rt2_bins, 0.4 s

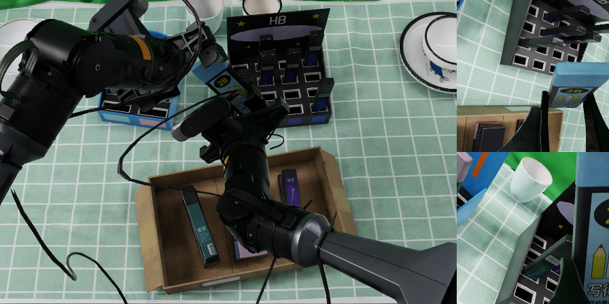R 373 -7 188, 92 4 -39, 28 -77 58, 45. L 366 55 279, 42 -45 -79, 27 -76 58, 78. Camera 4 -2 851, 39 2 -92, 1 -100 -1

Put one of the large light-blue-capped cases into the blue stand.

0 128 128 128 128 128 128 255 148 123 106 130 130 130 97
